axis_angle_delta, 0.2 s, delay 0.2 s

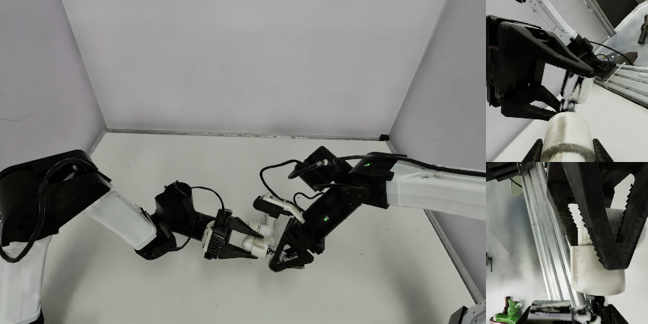R 137 -72 172, -29 62 -73, 80 -26 -54, 56. L 168 -26 159, -32 -95 -1, -70 25 -67, 38. Camera -165 -2 682, 75 1 -66, 3 -100 2

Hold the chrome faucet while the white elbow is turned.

right position: 0.1 0.4 0.1; rotation: 0.86 -0.41 0.29 1.1; gripper: 1.6
left position: 0.0 0.4 0.0; rotation: -0.32 -0.95 0.00 43.2; gripper: 0.0
